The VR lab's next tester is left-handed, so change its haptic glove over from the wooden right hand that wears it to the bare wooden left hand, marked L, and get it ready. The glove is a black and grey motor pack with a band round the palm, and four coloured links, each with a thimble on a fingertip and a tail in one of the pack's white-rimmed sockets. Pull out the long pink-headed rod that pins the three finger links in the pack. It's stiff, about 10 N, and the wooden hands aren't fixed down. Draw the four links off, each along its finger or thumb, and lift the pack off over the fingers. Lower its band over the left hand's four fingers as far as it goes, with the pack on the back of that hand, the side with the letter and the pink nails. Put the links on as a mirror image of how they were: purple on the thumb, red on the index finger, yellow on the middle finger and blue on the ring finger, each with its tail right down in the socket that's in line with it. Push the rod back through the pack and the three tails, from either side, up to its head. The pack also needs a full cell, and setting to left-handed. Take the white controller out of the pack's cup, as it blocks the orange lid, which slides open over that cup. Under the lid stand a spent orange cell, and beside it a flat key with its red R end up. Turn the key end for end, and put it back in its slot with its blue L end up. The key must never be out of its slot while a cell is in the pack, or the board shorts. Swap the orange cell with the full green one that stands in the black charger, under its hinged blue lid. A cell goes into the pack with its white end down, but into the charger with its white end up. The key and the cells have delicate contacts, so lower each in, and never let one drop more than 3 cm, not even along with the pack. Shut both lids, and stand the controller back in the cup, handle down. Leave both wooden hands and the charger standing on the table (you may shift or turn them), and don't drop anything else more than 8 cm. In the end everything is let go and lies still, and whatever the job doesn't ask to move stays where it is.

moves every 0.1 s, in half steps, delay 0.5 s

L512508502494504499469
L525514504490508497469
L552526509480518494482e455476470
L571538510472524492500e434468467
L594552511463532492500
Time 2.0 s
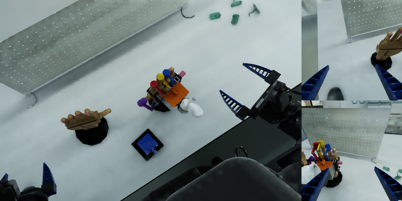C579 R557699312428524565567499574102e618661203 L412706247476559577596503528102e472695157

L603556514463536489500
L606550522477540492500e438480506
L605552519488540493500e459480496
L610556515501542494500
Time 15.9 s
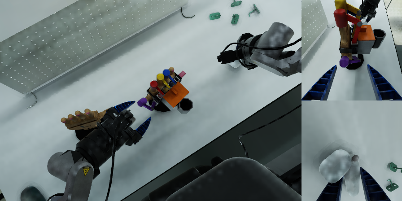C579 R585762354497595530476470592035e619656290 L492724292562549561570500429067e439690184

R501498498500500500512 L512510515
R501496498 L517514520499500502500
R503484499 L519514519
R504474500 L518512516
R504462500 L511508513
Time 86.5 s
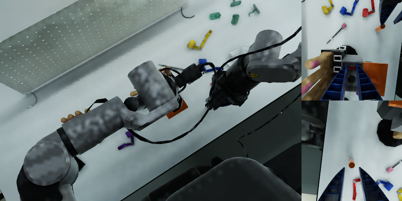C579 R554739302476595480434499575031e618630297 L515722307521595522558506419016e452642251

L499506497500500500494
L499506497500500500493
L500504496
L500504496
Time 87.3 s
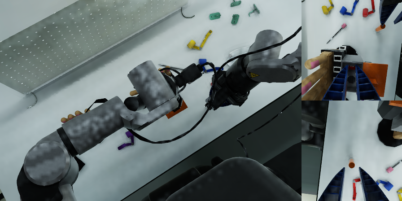C579 R554739302476595480434499575031e618630297 L515723307521595522558506419015e452642251

L499504497
L499498497
L499492497
L500476496
L503462499
L504452502
L502446501
L502444501
L502444501
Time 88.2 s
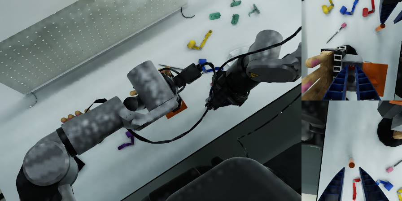C579 R554739302476595480434499575031e618630297 L515721307520596521559506419015e452641251

R493492496495500504500 L500448500503500495490
R487484495491502509500 L500450500506502489490
R470466493483510520500 L493458496512506473490
R455450487473514529500 L491464491515510458490
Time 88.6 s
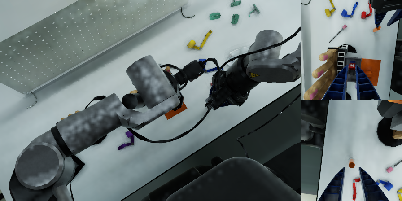C579 R554739302476595480434499575031e618630297 L515711306521596521559505419015e451636251

R447432485468518540500 L478472482520510445490
R440418482463520548500 L481472476524512433490
R448414482463520553500 L475470462523508431490
R454412480466520557500 L477464454521504430490
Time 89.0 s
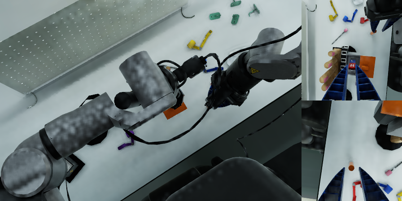C579 R549734300468591473436500576031e619629297 L515701306531592525556504418015e443636245

R462412478467520557500 L478456443524502429490e481628361
R465410472467518559500 L474454439522500428490e515638361
R468408470467518559500 L473456436524498429490
R470404471468518560500e523570460 L470458441527496428490
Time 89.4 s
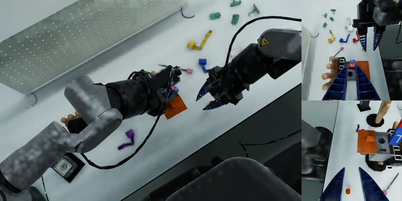C579 R536716295435563458445499583031e622629294 L512694301569564533547495412015e426650226

R475412471471514555500e519576456 L472466447525496436490
R479416475473512551500 L471470456524496442490
R485440481481510535500 L478480468517496459490
R490462485488506523500 L485490481510496473490
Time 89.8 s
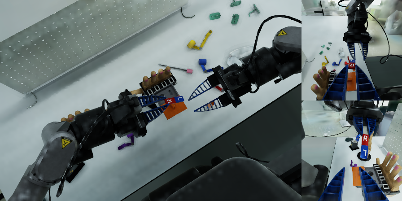C579 R527695290411518458457497590031e626636289 L508684289591515538539492408015e426674201

R495484493493502510500 L491494491505498487490
L496498498
hold
hold
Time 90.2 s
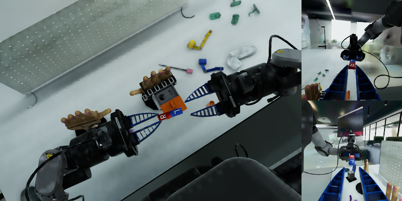C579 R522678285408479466466499594031e628647283 L503678279588472538537493407015e439689188

hold
R495502497
R489502494499502502500
R480502492498500504500
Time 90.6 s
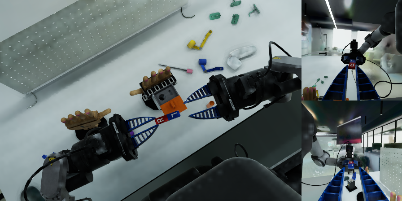C579 R522676284409474468466500594031e628650281 L503677278586466538537492408015e443692186

R473504488
R473502488499500502500
R474500489
R481500492
R488498493
R495498497
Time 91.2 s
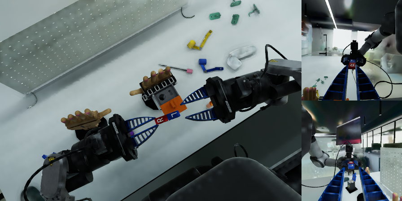C579 R518676283409473468467501594031e628653281 L503677278586466538537492408015e443692186

hold
hold
hold
R498500499499500502492
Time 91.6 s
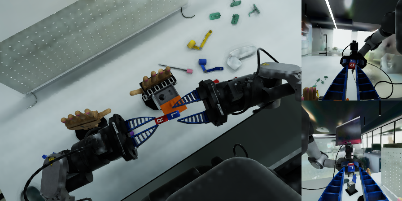C579 R514676282409472469467502594031e627655281 L503677278586466538537492408015e443692186

R500500500500500500492
R500502500500500500484
R500502500502500501485
R500502500500500500487
R500502500500500500489
R500502500500500500494
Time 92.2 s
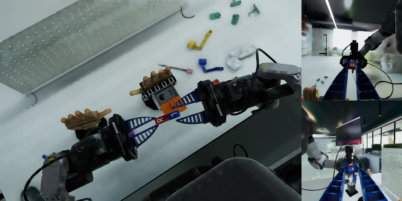C579 R514676281409471469467502594024e626656281 L503677278586466538538492408015e443692186

R500502500500500500494
R500502500500500500494
hold
hold
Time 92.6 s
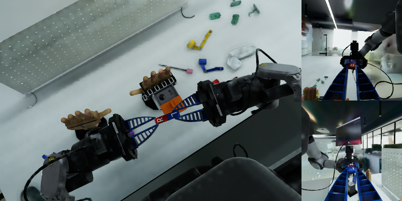C579 R514676281410471469467502594015e626656281 L502677278586466538538492408015e443692186

hold
L500500500500500500515
L500500500500500500515
L500500500500500500512
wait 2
